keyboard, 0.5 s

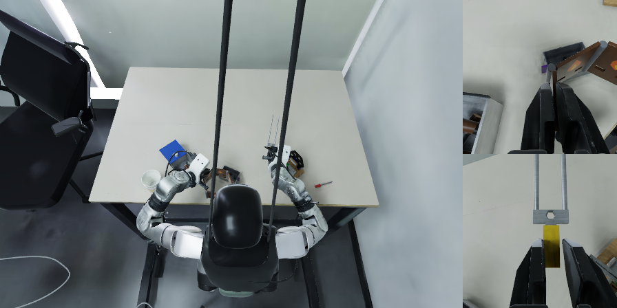R 171 894 541, -7 41 91, 97 25 -4, 13. L -69 903 463, 52 64 57, 74 1 -68, 4. Camera 1019, 1 86 51, 100 -2 0

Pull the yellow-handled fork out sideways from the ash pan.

R> a46 f16 w16 k20 e15 l9 x13 L> a2 w1 j1 x4
